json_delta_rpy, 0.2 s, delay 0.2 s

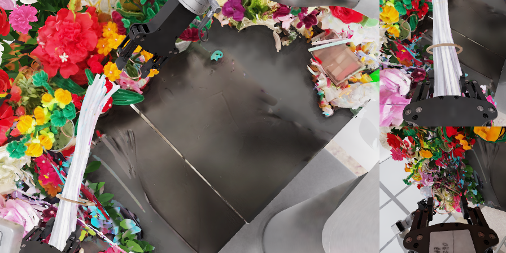R 438 58 239, 10 80 -59, -49 -48 -73, 42. L 327 326 205, 27 -73 -62, -87 -46 16, 37. Camera 162 208 962, 18 -18 -97, -71 -71 0

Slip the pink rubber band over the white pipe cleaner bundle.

{"right": {"position": {"x": 3.8, "y": -0.3, "z": 3.3}, "rotation": {"roll": 5.0, "pitch": -6.2, "yaw": 1.7}, "grip": 0.52}, "left": {"position": {"x": 0.4, "y": -0.3, "z": 0.2}, "grip": 0.00}}
